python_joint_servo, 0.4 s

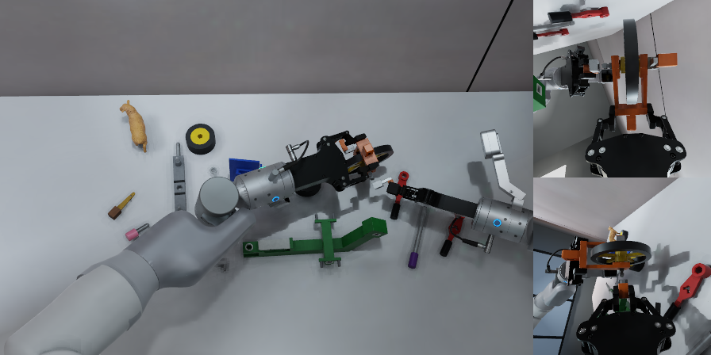R joints 41 32 -42 -46 78 45 52, 562 -138 85, 37 92 -15, 32 -27 -91, 13. L joints -66 23 88 -58 120 17 25, 593 -72 155, 40 -91 -14, 91 37 19, 44. Camera 110 81 1052, 44 0 -90, 1 -100 0
right.servo_j([0.722, 0.567, -0.726, -0.798, 1.367, 0.789, 0.913])
right.gripper.move(0.013)
left.servo_j([-1.147, 0.404, 1.536, -1.007, 2.087, 0.296, 0.441])
left.gripper.move(0.044)

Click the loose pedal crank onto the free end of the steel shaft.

right.servo_j([0.774, 0.533, -0.756, -0.721, 1.348, 0.819, 0.952])
right.gripper.move(0.000)
left.gripper.move(0.000)
